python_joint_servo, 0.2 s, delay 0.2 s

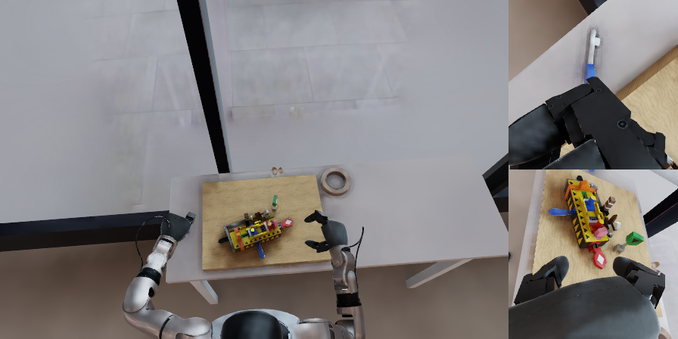R joints -2 -35 -6 -11 -12 7 13, 311 -177 148, 30 73 -61, 90 -1 44, 54, tips -14 43 129, -15 106 126, -47 34 57. L joints -40 66 -59 18 26 -2 18, 356 224 80, 16 -17 -97, 80 -55 23, 27, tips 25 60 120, 29 95 125, 51 33 44. Camera -41 -21 1173, 49 0 -87, -3 -100 -2
right.servo_j([-0.037, -0.613, -0.100, -0.184, -0.201, 0.116, 0.224])
right.gripper.move(0.054)
right.move_thumb(-0.014, 0.043, 0.129)
right.move_index(-0.015, 0.106, 0.126)
right.move_middle(-0.047, 0.034, 0.057)
left.servo_j([-0.694, 1.158, -1.033, 0.310, 0.455, -0.038, 0.312])
left.gripper.move(0.027)
left.move_thumb(0.025, 0.060, 0.120)
left.move_index(0.029, 0.095, 0.125)
left.move_middle(0.051, 0.033, 0.044)

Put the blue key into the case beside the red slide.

right.servo_j([-0.022, -0.616, -0.123, -0.176, -0.171, 0.098, 0.232])
right.gripper.move(0.060)
left.servo_j([-0.754, 1.097, -1.114, 0.383, 0.644, 0.012, 0.299])
left.gripper.move(0.024)
left.move_index(0.029, 0.096, 0.126)
